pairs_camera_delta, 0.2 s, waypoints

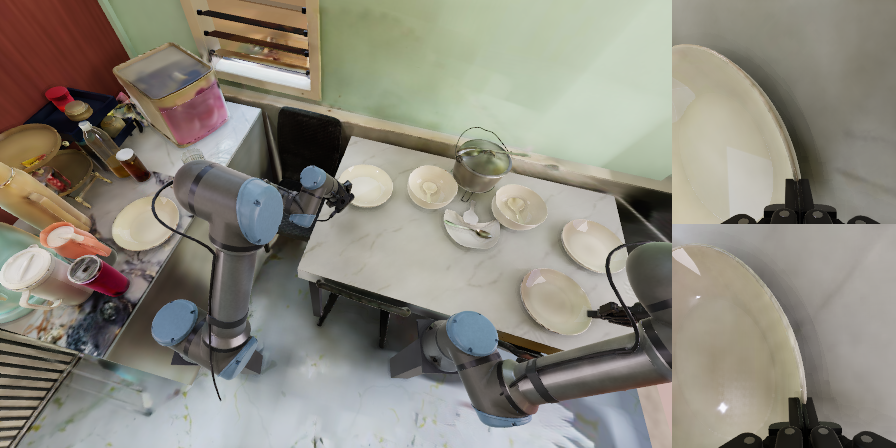R 860 303 992, -50 24 83, 78 55 31, 3. L 40 -103 1207, 38 16 91, -69 71 16, 3. Camera 1019, 3 -52 -85

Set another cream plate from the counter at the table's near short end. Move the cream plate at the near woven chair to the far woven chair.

R: position x=+0 y=+1 z=+0 grip=-1 | L: position x=+0 y=+2 z=+1 rotation rx=-0.2 ry=+0.0 rz=+0.0 grip=-1
